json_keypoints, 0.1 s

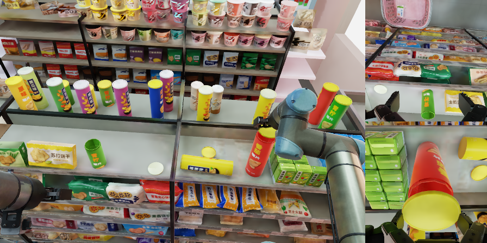R 700 -362 242, 51 -5 -86, 10 100 0, 81. L 377 354 283, 46 -1 -89, 0 100 -2, 88. Camera 2 6 939, 72 -3 -69, -1 -100 3
{"right": {"points": [639.2, -356.6, 345.3, 695.2, -412.7, 242.0, 705.2, -312.2, 242.2]}, "left": {"points": [322.1, 355.6, 389.3, 377.1, 408.0, 281.9, 377.6, 300.4, 283.6]}}

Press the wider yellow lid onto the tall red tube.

{"right": {"points": [640.0, -356.9, 337.7, 697.4, -397.2, 234.3, 704.2, -327.9, 234.5]}}
